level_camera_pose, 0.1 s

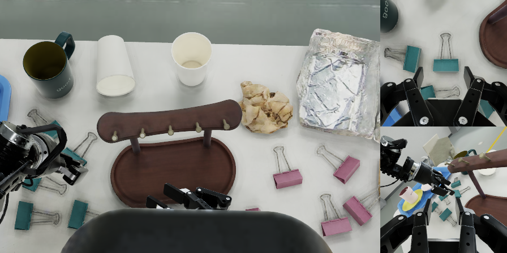R -45 958 238, -79 27 55, 60 54 59, 41. L -232 1094 354, 16 93 32, 80 6 -60, 68. Camera 1149, 0 94 35, 100 0 0
R489740310421527555560554559041 L442774339516593532580506440068

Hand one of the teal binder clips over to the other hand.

R485740309419526553557557559040 L443775339516595528580504440067
